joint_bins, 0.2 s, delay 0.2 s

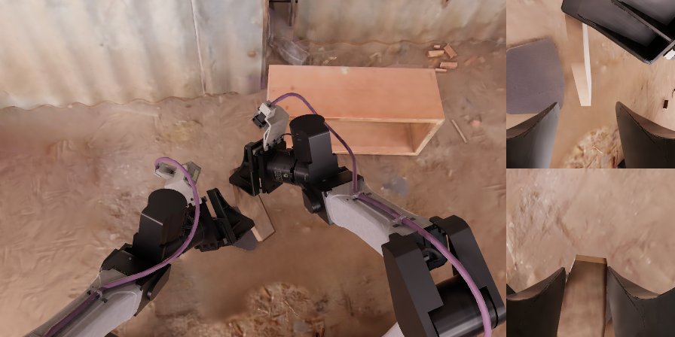R joints 22 99 51 13 -35 9, 353 23 100, 41 78 -47, 65 -61 -46, 41. L joints -25 68 21 14 18 -46, 251 29 93, 60 -62 -51, -9 -68 72, 57. Camera -1 6 864, 43 -1 -90, 0 -100 1

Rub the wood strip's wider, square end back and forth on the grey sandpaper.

128 128 128 129 128 129 0 128 128 128 128 128 128 164
